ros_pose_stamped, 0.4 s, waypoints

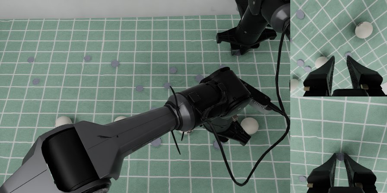R 509 -238 14, 14 1 -99, 6 -100 -1, 21. L 264 -140 53, 12 -7 -99, -64 -77 -2, 31. Camera 10 -13 689, 47 4 -88, 0 -100 -4
right_pose: {position: {x: 0.5095, y: -0.2378, z: 0.0143}, orientation: {x: -0.997, y: -0.030, z: -0.070, w: 0.005}}
right_gripper: {position: 0.0207}
left_pose: {position: {x: 0.2642, y: -0.1395, z: 0.0529}, orientation: {x: 0.938, y: -0.340, z: 0.071, w: 0.013}}
left_gripper: {position: 0.0307}

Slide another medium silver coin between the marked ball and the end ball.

right_pose: {position: {x: 0.4350, y: -0.2266, z: 0.0201}, orientation: {x: -0.997, y: -0.045, z: -0.067, w: 0.002}}
right_gripper: {position: 0.0155}
left_pose: {position: {x: 0.3709, y: -0.0194, z: 0.0909}, orientation: {x: 0.968, y: -0.239, z: 0.079, w: 0.010}}
left_gripper: {position: 0.0297}
